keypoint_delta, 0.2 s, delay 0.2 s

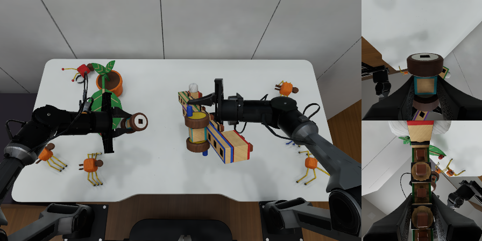R 41 573 270, -95 27 17, 7 70 -71, 31. L -138 624 246, 76 62 21, -8 -23 97, 31. Camera 854, 1 93 38, 100 -1 0

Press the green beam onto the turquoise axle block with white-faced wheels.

R498488498500510477494467521 L517499509525484456525457516
